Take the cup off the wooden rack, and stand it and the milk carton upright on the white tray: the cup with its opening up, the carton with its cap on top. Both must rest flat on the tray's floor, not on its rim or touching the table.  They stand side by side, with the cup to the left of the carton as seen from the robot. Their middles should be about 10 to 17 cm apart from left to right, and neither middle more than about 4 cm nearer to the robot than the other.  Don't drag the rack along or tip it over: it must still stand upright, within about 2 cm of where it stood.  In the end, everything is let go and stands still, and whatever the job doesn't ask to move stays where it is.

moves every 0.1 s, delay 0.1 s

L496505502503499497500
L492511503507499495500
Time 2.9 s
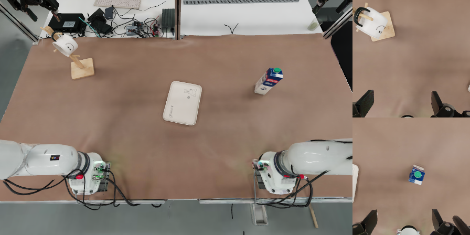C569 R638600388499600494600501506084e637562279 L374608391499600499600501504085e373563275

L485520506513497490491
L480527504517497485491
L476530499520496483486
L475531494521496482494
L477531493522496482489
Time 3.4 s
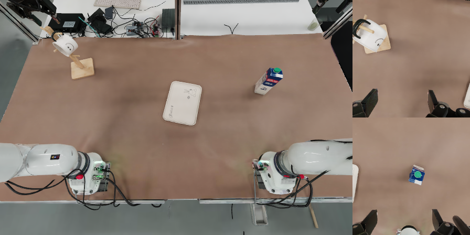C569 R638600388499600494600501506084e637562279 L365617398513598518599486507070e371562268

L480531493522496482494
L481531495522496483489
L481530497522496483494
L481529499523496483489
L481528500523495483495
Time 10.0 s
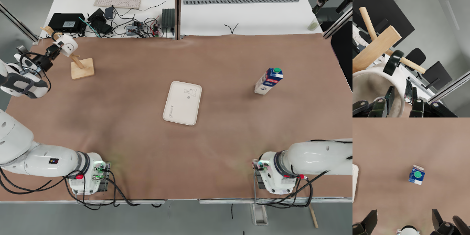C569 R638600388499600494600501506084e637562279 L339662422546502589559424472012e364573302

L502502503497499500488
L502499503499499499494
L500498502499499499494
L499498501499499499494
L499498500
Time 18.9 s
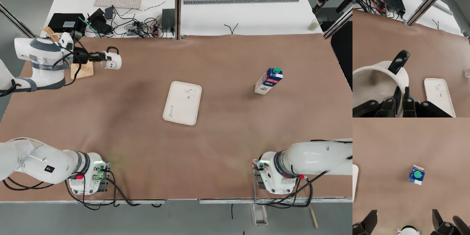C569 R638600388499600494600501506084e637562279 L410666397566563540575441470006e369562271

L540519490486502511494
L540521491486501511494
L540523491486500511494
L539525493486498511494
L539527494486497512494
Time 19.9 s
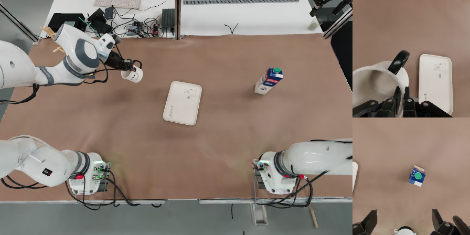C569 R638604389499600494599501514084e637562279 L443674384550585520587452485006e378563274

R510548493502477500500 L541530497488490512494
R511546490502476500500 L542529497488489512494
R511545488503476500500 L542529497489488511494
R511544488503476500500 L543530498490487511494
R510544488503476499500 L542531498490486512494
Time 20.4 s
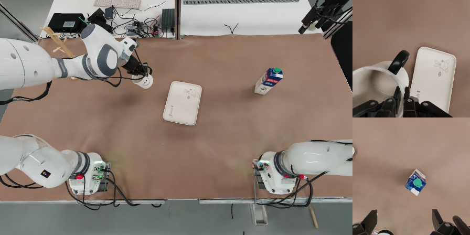C569 R640622391499600494591503542084e637562276 L459679379538591514592461500006e384564279

R510544489503476499500 L542532498490484512494
R510544490503476499500 L542533497490483512494
R510544490503475499500 L541534496489482513494
R510544491503475499500 L540535496489482514494
R509543491503475499500 L539535497490481515494
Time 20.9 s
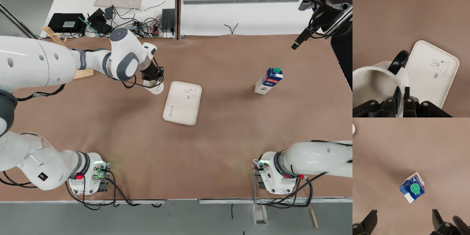C569 R643640390499600496575504566084e637561273 L476684373526596511594472521006e393567285

R508543491503475498500 L538536499490480515494
R507543491503475498500 L536538500491478516494
R507543492503475498500 L534539502491477517494
R507543493503475498500 L532542503492476518494
R507541494502477498500 L529543505493477518494
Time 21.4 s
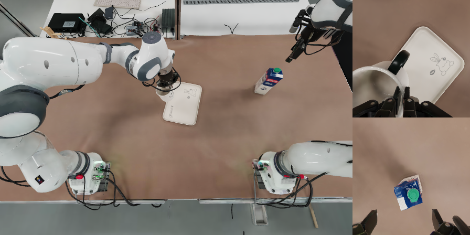C569 R645657389499600498551502586084e637561273 L493690367513599504588487546006e404574292

R507530496502482498500 L518539509495482515494
R506523498501487498500 L511540511497487513494
R505517500501491498500 L503539513498490512494
R504514500501493498500 L499538512499491511494
R504512500501494498500 L497535511499492511494
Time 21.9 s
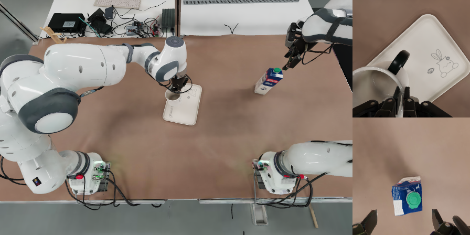C569 R646668388498600499535501594084e638562274 L504699365504600498579498561006e416583297

R504509500501495498500 L495531510500494510494
R504507500501497498500 L492529510500496510494
R504505500501497498500 L489528510501497509494
R504505500 L487528510501497509494
R504505499 L486529510501497509494
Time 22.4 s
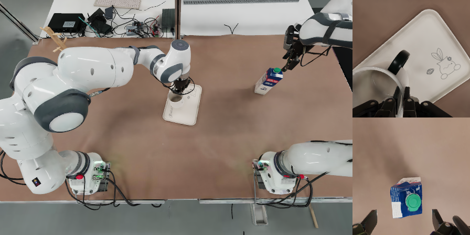C569 R646670388499600500533501594084e638562275 L507703364503600497578500563006e419586298

R504505499 L486529511501497508494
R503505500 L487529511501497508494
R503504500 L488527512502497508494
R503503500 L488524512502497507494
R504502500 L489522512502497507494
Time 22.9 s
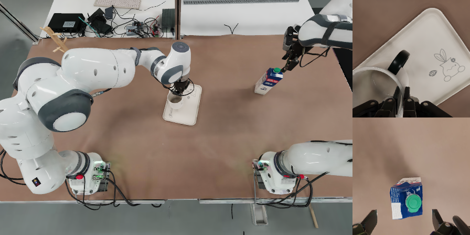C569 R646671388499600500532501595084e638562275 L506706364502600496578501563006e420587299

R504502500 L489521512502497507494
R504502500 L488521512502497507494
R504502500 L488521512502497507494
R504502500 L488521511502497507494
R504501500 L488521511502497507494
R503501499 L488521511502497507494
R502501499 L488521511502498507494
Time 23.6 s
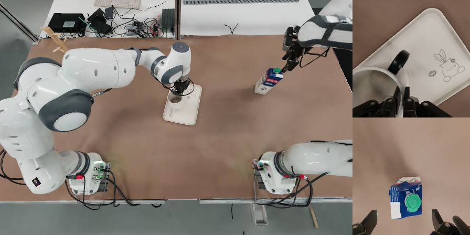C569 R646672388499600500532500595084e638562276 L506706364502600496577501563006e420588299

L488521511502498507494
L490519509501498506494
L492516508501498505494
L493513508501498505494
L493512507501498505494
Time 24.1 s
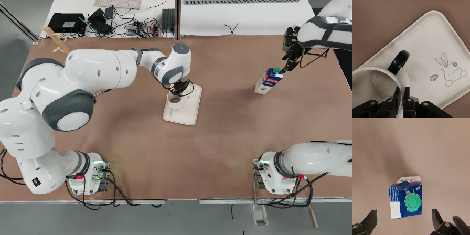C569 R647672388500600500531500595084e638562276 L505708365500600497577502564006e421589300

L492512507501498505494
L492513507501498505494
L491513506501499505494
L491513506501499505494
L491513506501499505494
L491513506501499505494
L491513506501499505494
L493512505500499504494
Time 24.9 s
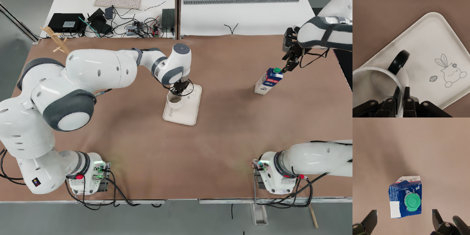C569 R647672388500600500531500595084e638562276 L505709366499600498577502564006e421589300

L496508503500499503494
L498504502
hold
L499498500
L498497500
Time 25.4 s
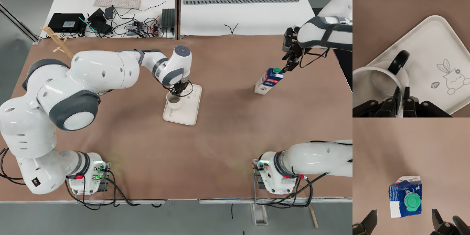C569 R647672388500600500531500595084e638562276 L504712367497600498576504565006e423591301

L498498499
L498499499
L498499499
L498499499
R499504500 L498502498
R499510500500501500500 L499505497
R498519500 L499508497
R497527500499503500500 L499510497
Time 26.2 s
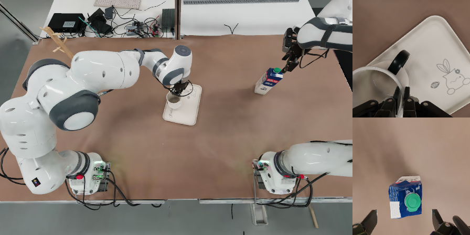C569 R647673388500600501531499595084e638562276 L504712367496600498576504565006e423591301

R497533501 L500512498
R497536503499503500500 L500512499
R498537505 L501511500
R498535506499503500500 L502509501
R498529506499503500500 L502507501
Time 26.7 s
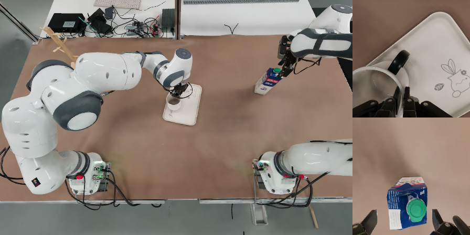C569 R646684387500600501530499595084e638562279 L503716366495600497576506565006e424592301

R498525506499503500500 L502505501
R498520506499503501500 L502503501
R498518505499503501500 L502503501
R498516505499503501500 L502504501
R498516505499503501500 L502504501
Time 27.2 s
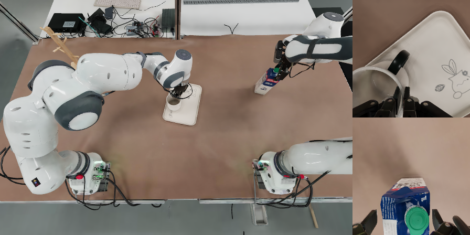C569 R646689387501600501530499595084e638563282 L503717366495600497576506565006e424593301

R498516505499503501500 L502504501
R498514505499503501500 L502504501
R498513505499503501500 L502504501
R498511505499503501500 L502503501
R498510505499503501460 L502503501
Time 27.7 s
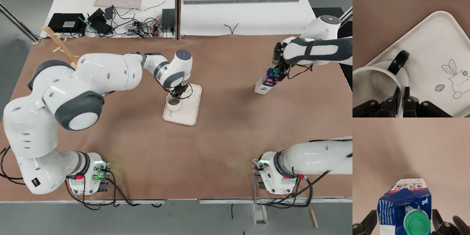C569 R647692387501600501530499595084e638564284 L503717366495600497576506565006e424593301

R498508504499503501460 L502503501
R498508504499503501460 L502503501
R498508504499503501460 L502503501
R498508504499503501460 L501503501
R498508504499503501460 L501503501
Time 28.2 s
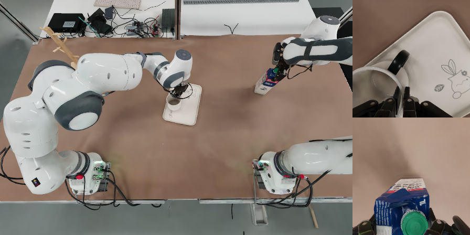C569 R647692387501600501530499595069e638564284 L504717366495600498576505565006e424593301

R498508504499503501490 L501503501
R498508504499503501490 L501503501
R498508504499503501490 L501503501
R498508504499503501490 L501503501
R498508504 L501503501
R498508504 L501503501
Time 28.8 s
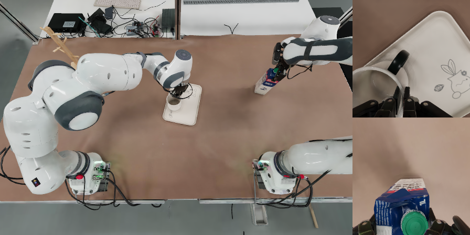C569 R647692387501600501531499595069e638564284 L504717366495600498576505565006e424593301

R498508504 L501503501
R498508504 L501503501
R498508504 L501503501
R498508504 L501503501
R498508504 L501503501
R498508504 L501503501
R497499504 L501503501500500499524
R496491503 L501503501500500499524
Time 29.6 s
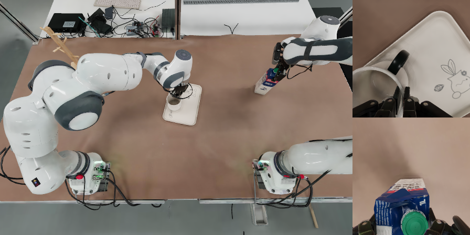C569 R647692387501600501532499595069e638564284 L504717366495600498576505565006e425593301

R488480502 L501503501500500499524
R479468500 L497502498499500501512
R467462497 L496493497
R458459494500499501490 L496484497
R456462491 L496478497
